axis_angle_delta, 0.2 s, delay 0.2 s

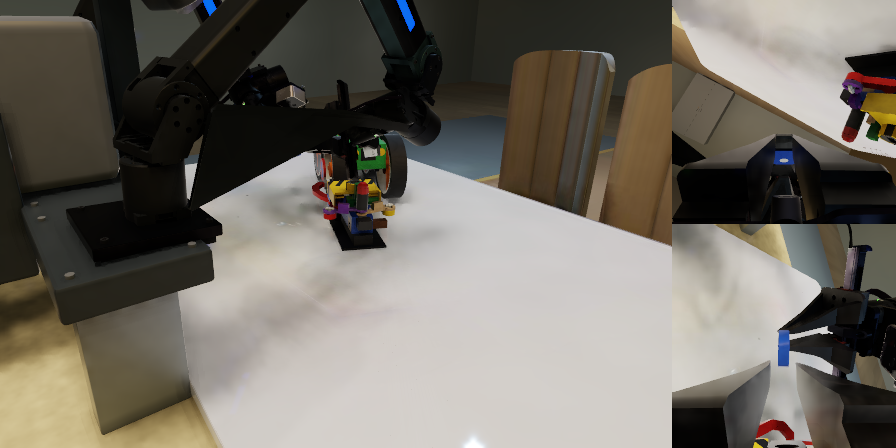R 332 -43 193, -37 83 -41, 28 52 81, 18. L 309 19 168, -7 -86 -50, 88 18 -44, 14. Camera -146 -737 383, 56 74 -37, 79 -61 0

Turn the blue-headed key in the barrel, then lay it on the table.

right position: -0.3 0.8 0.0; rotation: 0.84 0.46 -0.27 0.6; gripper: 1.8
left position: -0.1 -0.1 0.2; rotation: -0.80 0.52 0.30 0.4; gripper: 0.0
